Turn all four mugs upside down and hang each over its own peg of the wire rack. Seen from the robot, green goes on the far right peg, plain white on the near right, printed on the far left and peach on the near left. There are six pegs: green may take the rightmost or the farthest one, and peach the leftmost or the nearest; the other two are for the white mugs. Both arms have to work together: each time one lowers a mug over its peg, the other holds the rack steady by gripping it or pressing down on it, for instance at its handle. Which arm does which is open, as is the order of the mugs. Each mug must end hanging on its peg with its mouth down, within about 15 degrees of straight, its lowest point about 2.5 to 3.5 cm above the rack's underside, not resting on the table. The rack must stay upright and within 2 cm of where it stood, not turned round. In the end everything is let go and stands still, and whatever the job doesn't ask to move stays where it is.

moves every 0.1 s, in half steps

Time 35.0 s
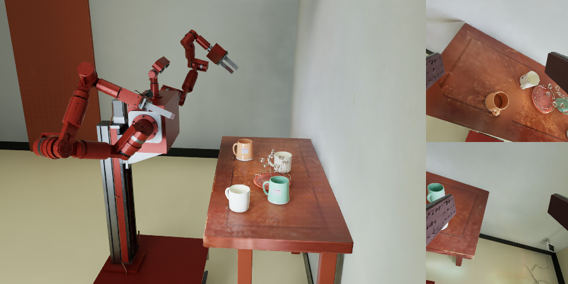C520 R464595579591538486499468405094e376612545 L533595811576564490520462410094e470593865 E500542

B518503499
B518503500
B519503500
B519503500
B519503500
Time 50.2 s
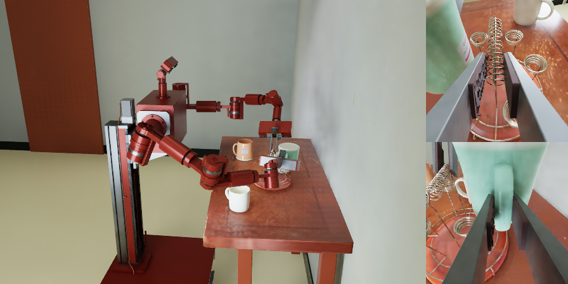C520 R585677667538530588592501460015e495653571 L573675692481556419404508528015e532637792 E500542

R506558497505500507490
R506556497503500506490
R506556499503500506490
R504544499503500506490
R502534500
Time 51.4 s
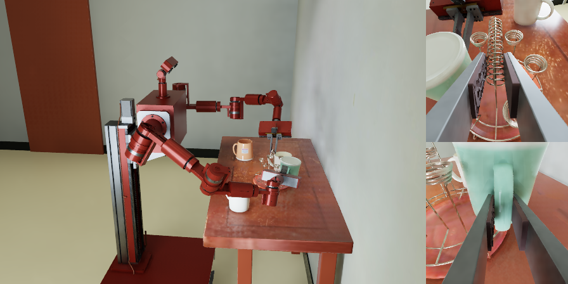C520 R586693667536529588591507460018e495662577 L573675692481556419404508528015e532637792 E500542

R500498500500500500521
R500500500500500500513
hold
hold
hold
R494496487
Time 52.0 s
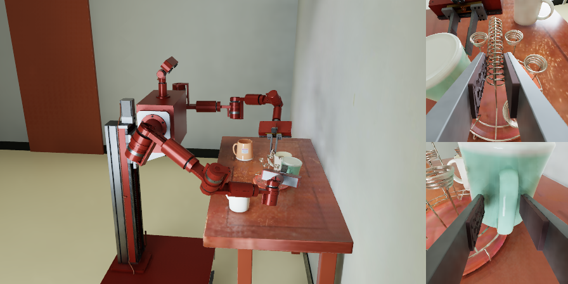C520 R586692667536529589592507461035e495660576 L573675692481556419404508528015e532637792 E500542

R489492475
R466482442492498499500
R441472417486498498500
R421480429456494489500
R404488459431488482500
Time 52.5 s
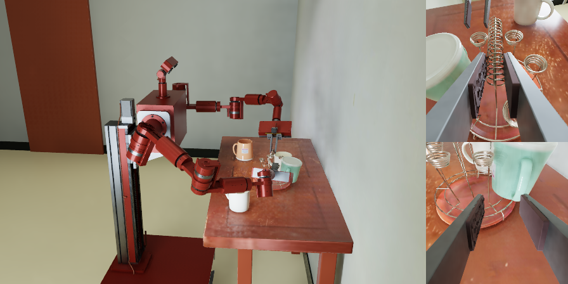C520 R571688654534547582593494465035e488648559 L573675692481556419404508528015e532637793 E500542

R404490470423482479507
R410492473421478480507
R411490481421474482507
R411490485421472484505
R412492487422468488506
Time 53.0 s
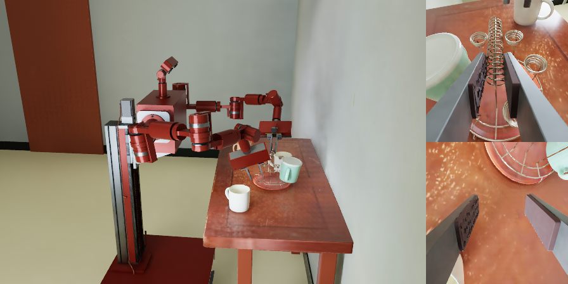C520 R546686648530587539594467502048e489609562 L573675692481556419404508528015e532637793 E500542

R412494487422466490505e524370610
R410496489423464494506e521382634
R410496487421464498505
R408502487422464502500
R405506486422464504500
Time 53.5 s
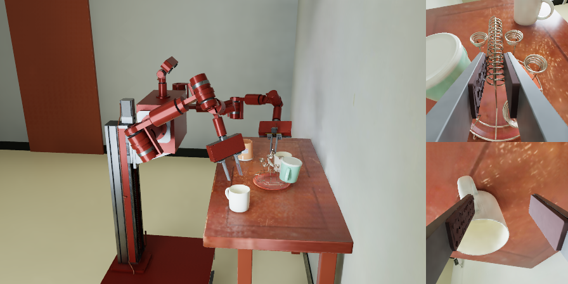C520 R521686644529594480584486553055e494586597 L573675692481556419404508528015e532637792 E500542

R433520482444474505500
R459534481466484504500
R483522490484494502500
R494506499
hold
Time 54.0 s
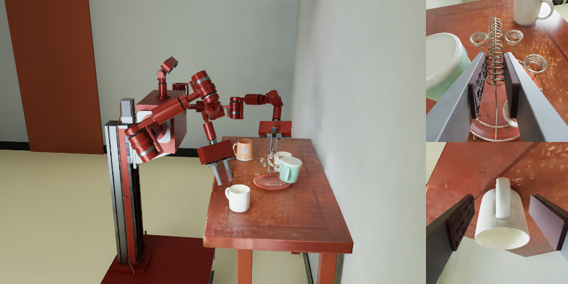C520 R513691641529588462578501562055e496586615 L572675692481556419404508528015e532637793 E500542

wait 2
R513518490500498500500
R528536480
R527548476502498500489
R521552477502498500489
R512536484500500500485e520536483
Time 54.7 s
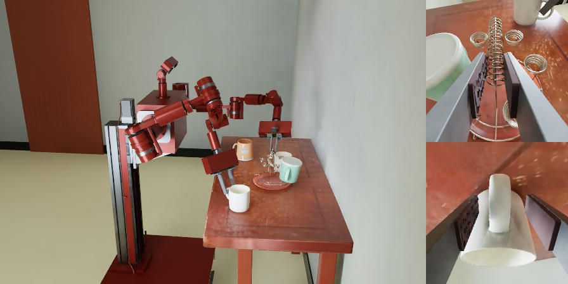C520 R519700636530588463577500564043e499592612 L573675692481556419404508528015e532637793 E500542

R507520491500500500488e516530486
R503508496500500500461
R500502498500500500464
R500500500500500500481
R500500500500500500483
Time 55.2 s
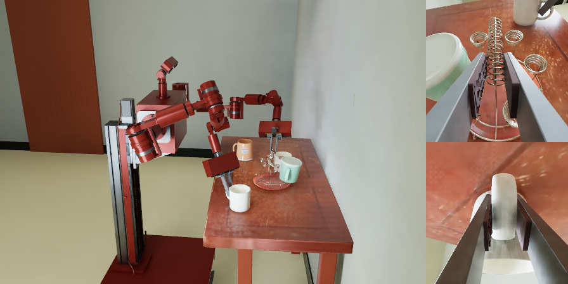C520 R520702635530588463578500563018e501595610 L573675692481556419404508528015e532637793 E500542

R500498500500500500483
R500498500500500500483
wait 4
R498492502
R498482502
R500456504511508509490
R503434506525514519490
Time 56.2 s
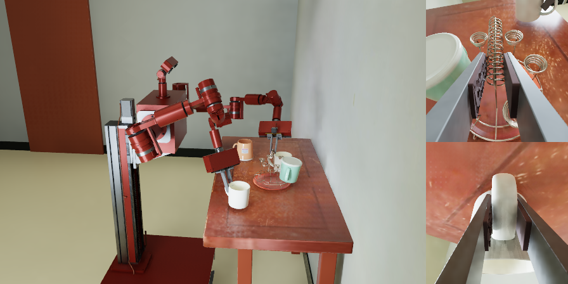C520 R519696636524591467579501561018e499593603 L573675692481556419404508528015e532637793 E500542

R507436507537520526490
R507446509548526530490
R509458505552528530490
R508464503552526528490
R506470501556526525490
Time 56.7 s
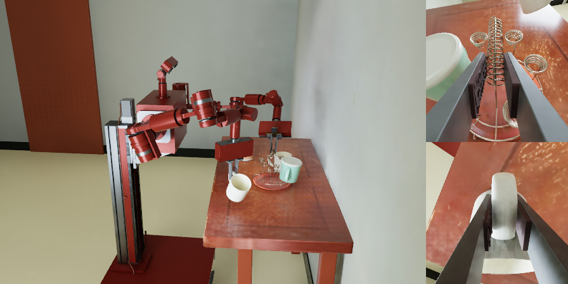C520 R521684638496599509591500542018e492599573 L573675692481556419404508528015e532637793 E500542

R508474497557528523490
R505482493555526521490
R505484491557526519490
R501490490558528515490
R498496486558528513490
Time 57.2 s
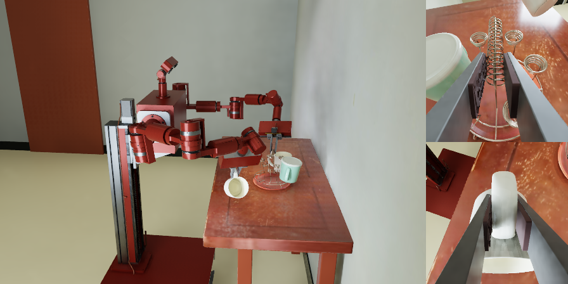C520 R522680637489579561598499519018e479617549 L573675692481556419404508528015e532637793 E500542

R496506484556526509490
R496512484553526507490
R495522489539520505490
R495530493525514503490
R496518499512506502490
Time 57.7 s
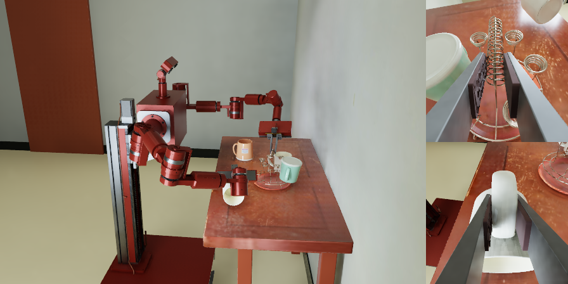C520 R520685634498552586600499502018e464633538 L573675692481556419404508528015e532636793 E500542

R498504500
hold
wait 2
R500506498
R500514496
R500514496
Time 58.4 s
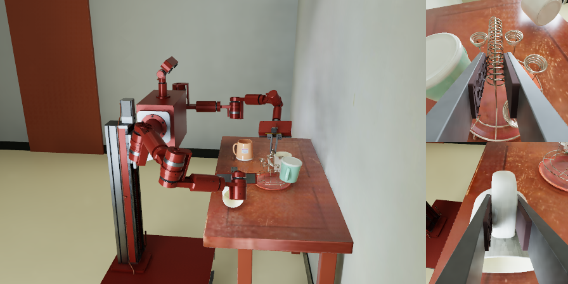C520 R520687634498551586600500502018e463634537 L573675692481556419404508528015e532636793 E500542

R500512496
R500506498502500500514
R500502500502500500514
R500500500500500500509
hold
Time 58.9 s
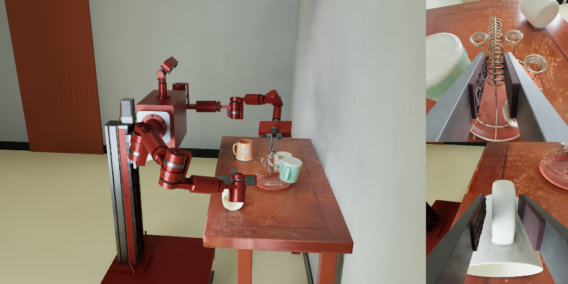C520 R520688633499550587600500502032e463634538 L573675692481556419404508528015e532636793 E500542

hold
hold
R500502498486500500500
R500502498474500499500
R500502498457500497500
R502502498443500497500
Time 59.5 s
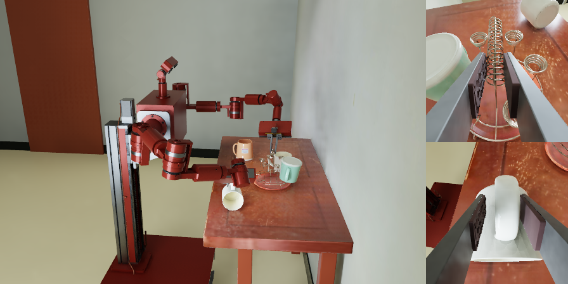C520 R520689633499570572600501501032e467626540 L573675692481556419404508528015e532636793 E500542

R504500498437498496500
R506498497437498496500
R502500498437498498500
R502500498439498498500
R502500498437496498500
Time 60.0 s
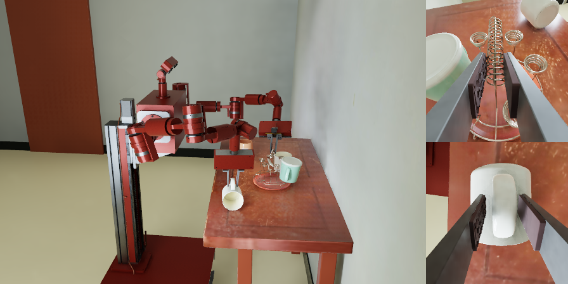C520 R520689632499598521600500501032e485603561 L573675692481556419404508528015e532636792 E500542

R502500498437496498500
R502500498437498498500
R502498498437498498500
R498498500452498500500
R498500502464498501500
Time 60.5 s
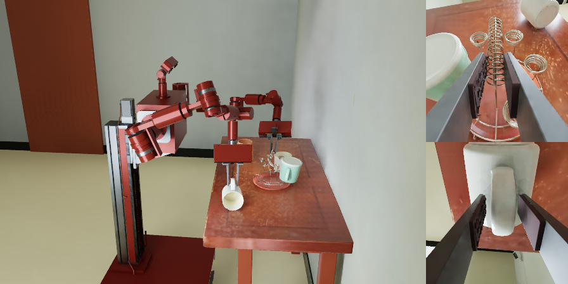C520 R520689631500596473600501502032e498592594 L573675692481556419404508528015e532636792 E500542

R500500500482500500469
R500500502496500499469
R500500500500500500484
R500498500500500500483
R500498500500500500483
R502500500
hold
R500488500
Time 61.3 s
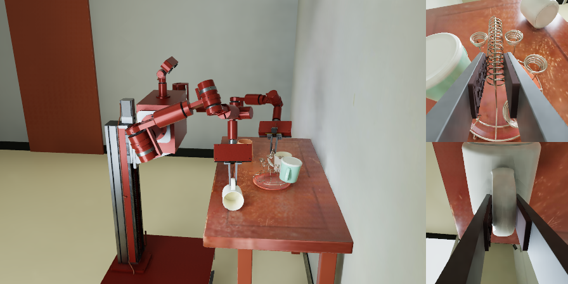C520 R521689631500594465600501502018e498592599 L573675692481556419404508528015e532636793 E500542

R500476500
R506438499510500501490
R512404502520500500490
R523412503540504499490
R533428506561504501490
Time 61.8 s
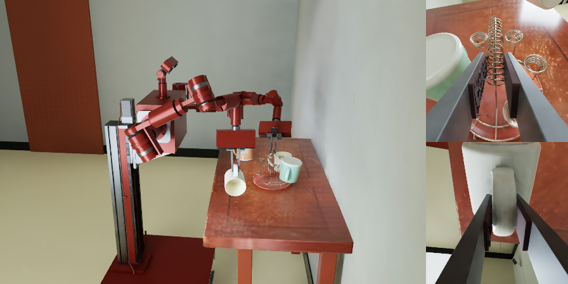C520 R524671632500599487600501502018e492587586 L573675693481556419404508528015e532636793 E500542

R539448509566506500490
R542462513564506500490e467542393
R545472523566504500490e475556410
R548478528566506500490
R551488534564506500490
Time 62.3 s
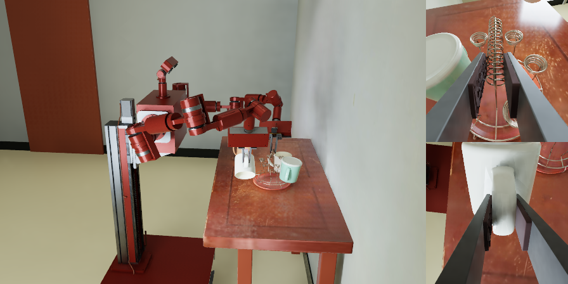C520 R536663639501589547600500499018e485602561 L573675693481556419404508528015e532636793 E500542

R554488542566506500490
R556494547566506500490
R559498553566504498490
R558512561564504498490
R561516567564504500490
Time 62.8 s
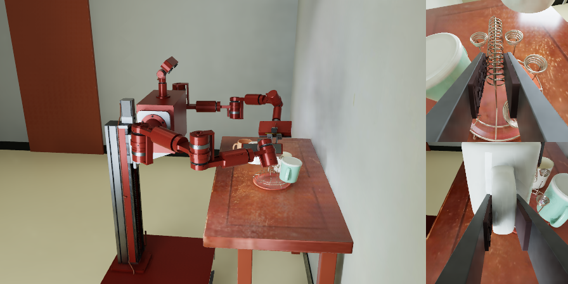C520 R551663653505545589600499495018e487628555 L573675693481556419404508528015e532636793 E500542

R542524545540502501490
R521524526516502502490
R507512511
R502502502e500516504
Re500512502
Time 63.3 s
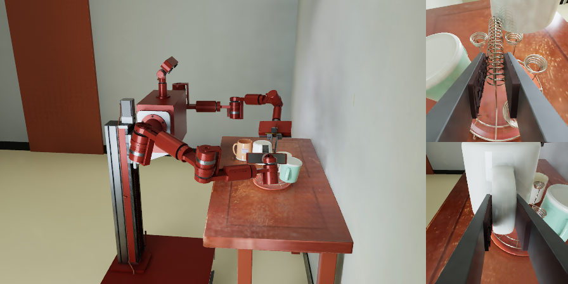C520 R556666658506534594600500494018e490641559 L573675693481556419404508528015e532636793 E500542

hold
hold
hold
hold
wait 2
R500504502504500498490
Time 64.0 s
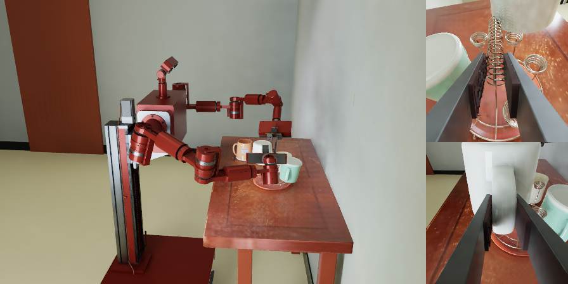C520 R556666659506533594600500494018e490642559 L573675693481556419404508528015e532636793 E500542

R500506502506500497490
R498520502508500497490
R498534502509500495490
R500548500
R502554500e496546513
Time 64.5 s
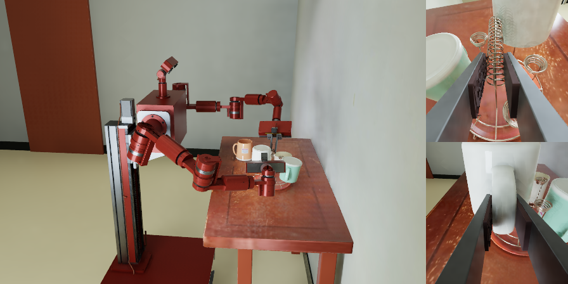C520 R556675659507528596600497494018e489649560 L573675693482556419404508528015e532636793 E500542

R502556500e498544516
R498560502500500504490
R498558502
R500554500
R500544500
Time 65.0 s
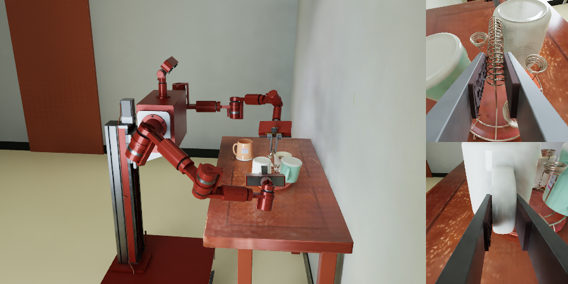C520 R556690659507528596600499494018e489658564 L573675693481556419404508528015e532636793 E500542

R500534500
R500520500
R500512502
R498506502
hold
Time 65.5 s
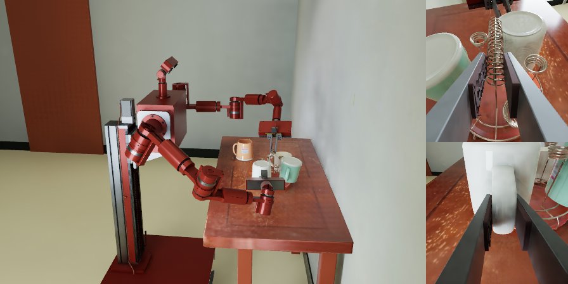C520 R556693659506528596600498494018e489660565 L572675693481556419404508528015e532636793 E500542

hold
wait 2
R500500500500500502518
R500500500500500502518
R500500500500500500512
hold
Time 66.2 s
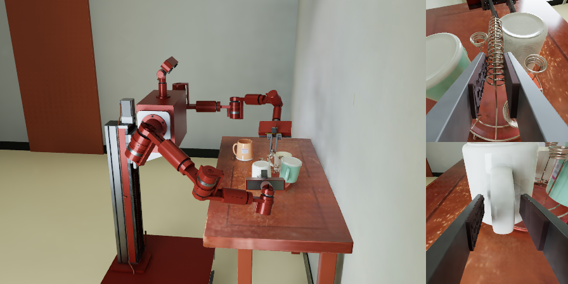C520 R556693659506527596600499494035e489660565 L572675693481556419404508528015e532636793 E500542

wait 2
R499496490
R500494480
R499482446 L500500500500500500525
R498468416 L500500500500500500525
R511444460486508504507 L503494510500500500517
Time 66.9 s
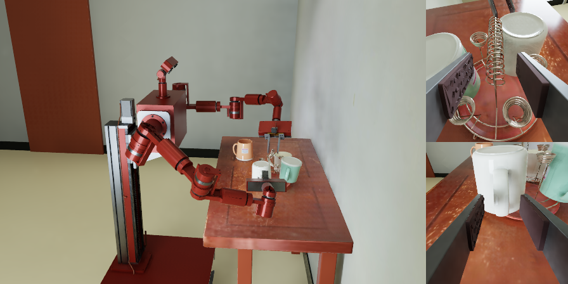C520 R556688648507529595600500493037e487655561 L572675693481556420404508528039e532636794 E500542

R525424519473516507507 L504486520
R529422553470518504507 L511468553501502494500
R530430565470518504505 L517454583502504488500
R532440579472518504505 L511474583508516455500
R533450584476518503500 L499504569515530426500
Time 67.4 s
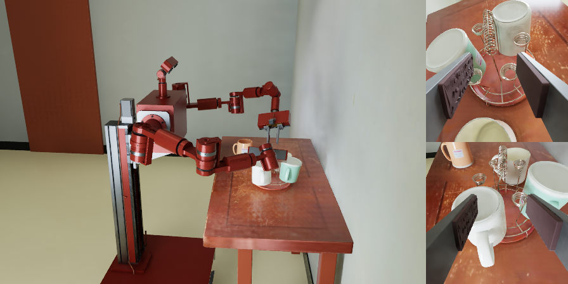C520 R564670663520553583597503474049e492634561 L574669708488564424412529539039e532632808 E500542

R527472571486512500500 L491514556518540419506
R517500556494504499500 L497520553520540421506
R508508529 L494522549526542422505
R501502510 L494524547528544422500
L494524545533546425505
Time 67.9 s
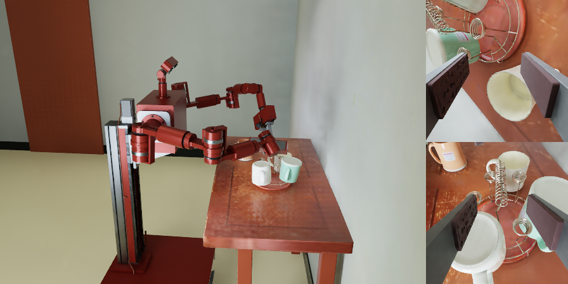C520 R567669674522557579596501472049e498628570 L572675723516579441473561575049e528629825 E500542

L493526545536546429500
L493526541540548433505
L493530541544548434500
L495534539547548438500
L497540539551548441500
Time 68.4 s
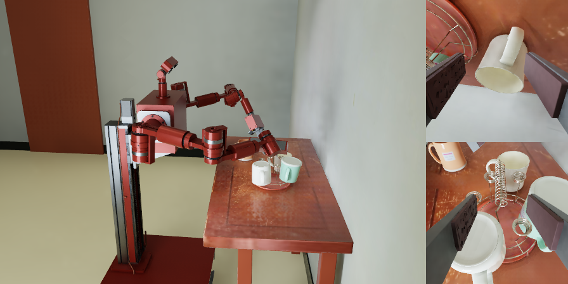C520 R567669674522557579596501472049e498628570 L570684733544581461541521589054e526627830 E500542

L507542523537534459500
L513544508521518477500e505538491
L508528503509508489500e503532494
L500508500
hold
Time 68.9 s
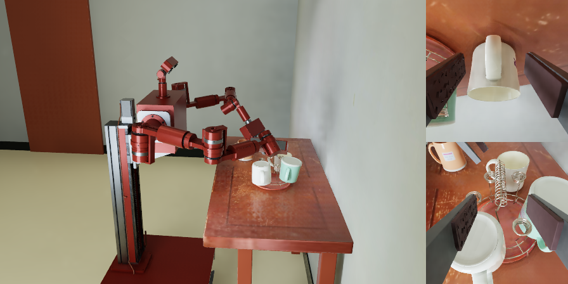C520 R567669674522557579596501472049e498628570 L572691736552579467554500584054e527631829 E500542

hold
hold
R506516517 L513516488
R512532533498500498500 L526532479502502502500
R513538543498500498493 L529544476502502502489
R514534545498500498493 L529546476500502502489
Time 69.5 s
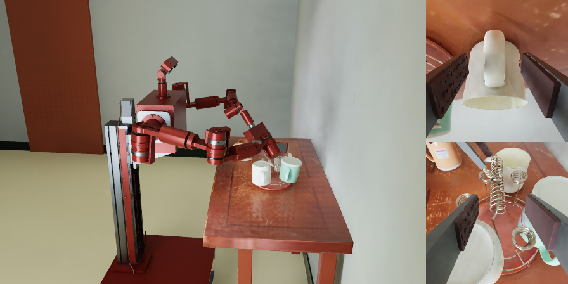C520 R570675680524557578596500471045e501630575 L578697732552579467554500584047e528634825 E500542

R508522531500498500490 L518532484500502500485
R502512518500498500492 L507516493500500500489
R501506508500500500460 L504508498500500500461
R500500502500500500462 L502502498500500500464e500512500
R500500500500500500479 L500500498500500500480
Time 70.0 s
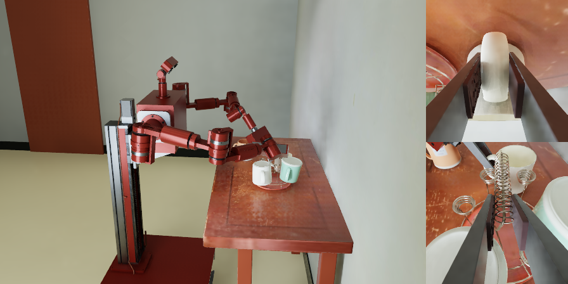C520 R570677684523558578596500472015e503632578 L580701730552579466555500583019e529637823 E500542

R500500500500500500486 L498502500500500500481
R500500500500500500486 L498500500500500500481
R500500500500500500486
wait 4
L500490502
L500480502
L483456496506484513490
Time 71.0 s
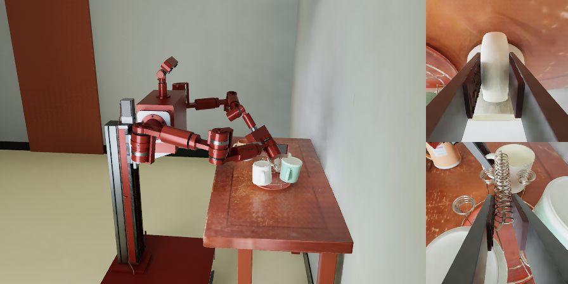C520 R570677684523558578596500472015e503632578 L578699731550581469552500585019e529635820 E500542

L467434492513468527490
L451434482519454540490
L445446479520444550490
L441456483513442557490
L440462483507440560490
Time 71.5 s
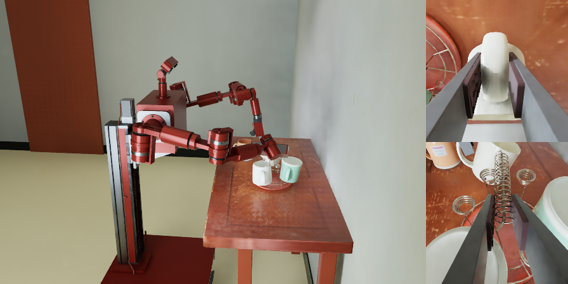C520 R570677684523558578596500472015e503632578 L565685728516599499506500600019e531616793 E500542

L438470489500440563490
L437476494492442563490
L442482505485444560490
L441488511481448557490
L440494523475450556490
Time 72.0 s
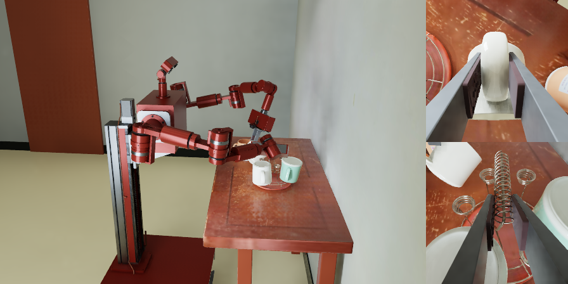C520 R570677684523558578596500472015e503632578 L549679728464591481454500589019e531621790 E500542

L439500530470452552490
L442508535467456544490
L438510536465458539490
L452518532475470527490
L463524523484482518490
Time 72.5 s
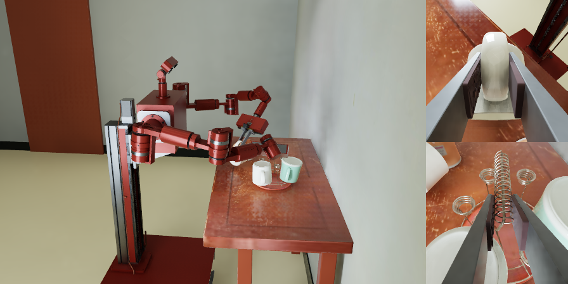C520 R571677684523558578596500472015e503632578 L534683737449566445426499567019e528640825 E500542

L481512510491490507490
L496502502
hold
hold
hold
L500508500500502498490
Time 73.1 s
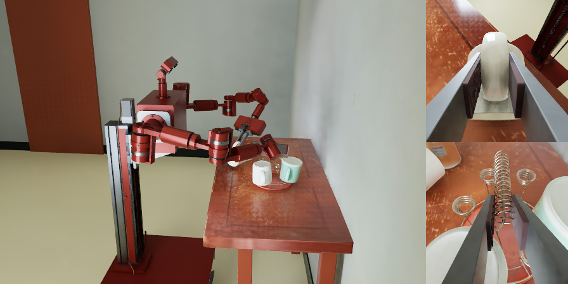C520 R571677684523558578596500472015e503632578 L532684737449564442424499565019e525643829 E500542

L500518500501502496490
L500516500503500496490
L500512500503500496490
L502506500502500498514
L502502500500500500512
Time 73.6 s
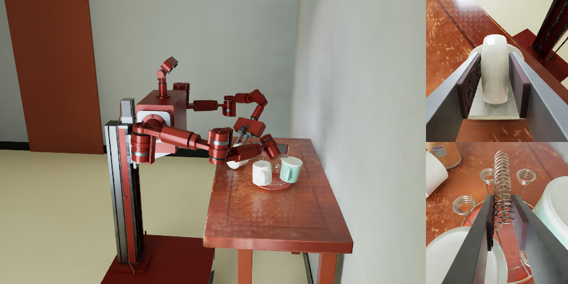C520 R571677684523558578596500472015e503632578 L532687737451566443425501566028e525643829 E500542

L500500500500500500506
hold
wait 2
L500502500509500491500
L502502500520500481500
L504502501535500470500
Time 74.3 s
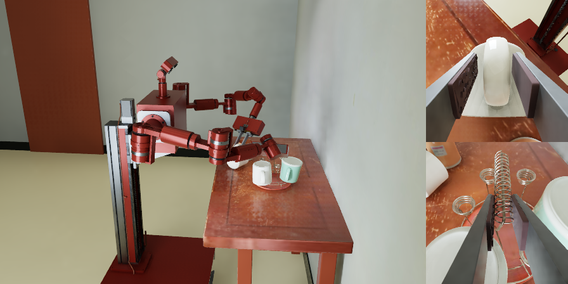C520 R571677684523558578596500472015e503632578 L532687737455573448425501566031e526640829 E500542

L504504503544500460500
L504500503545500458500
L504500503547500458500
L506500503547502458500
L504500503549502458500
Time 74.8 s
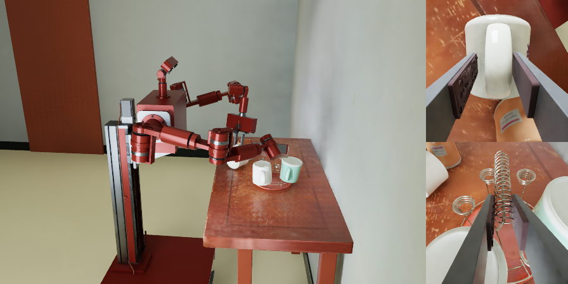C520 R571677684523558578596500472015e503632578 L533688738492599490424500565031e530618811 E500542

L504498503547502458500
L504498503547504458500
L504498501536502467500
L502498500527502477500
L500498502515500488469
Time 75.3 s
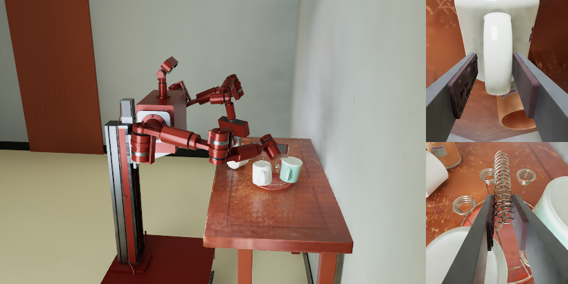C520 R571677684523558578596500472015e503632578 L534688738520595523425500566025e527605786 E500542

L500500500503500496469
L502500500500500500481
L502498500500500500481
L500500502500500500481
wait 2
L500488500
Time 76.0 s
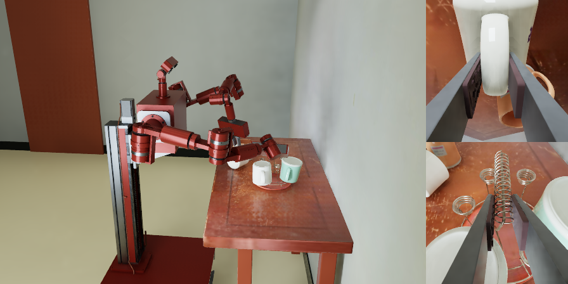C520 R571677684523558578596500472015e503632578 L534688739521595524425500566019e527604785 E500542

L500476500
L504434500498498500490
L510396499496496502490
L528394499482486514490
L544408499467476526490
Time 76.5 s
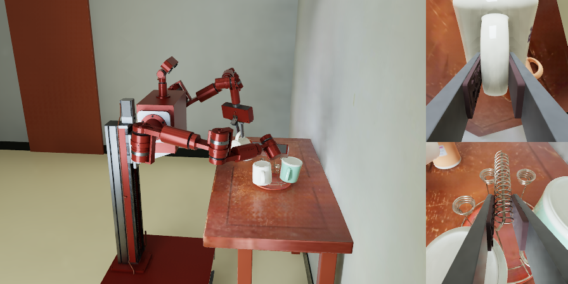C520 R571677684523558578596500472015e503632578 L538668738512598516420500560019e525598792 E500542

L554432499455470530490
L560450495451468530490
L565466490445464529490
L569476487441462527490
L569486484440466523490
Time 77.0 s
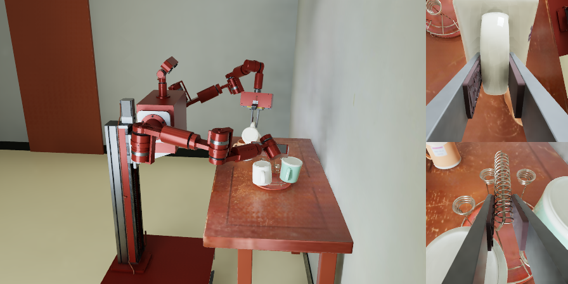C520 R571677684523558578596500472015e503632578 L555656736489594467405500532019e528607812 E500542

L570492477440464517490
L569502469439464514490
L570506465439466512490
L570514459438466508490
L571518455440466503490
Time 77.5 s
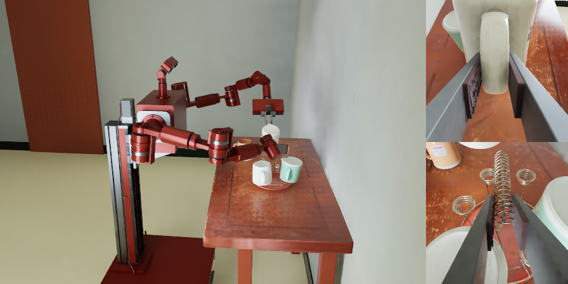C520 R571677684523558578596500472015e503632578 L574658726500559420400500500019e526631829 E500542

L569530451443468499490
L572534445445468495490
L544540464470482500490
L520534483488494501490
L507514493
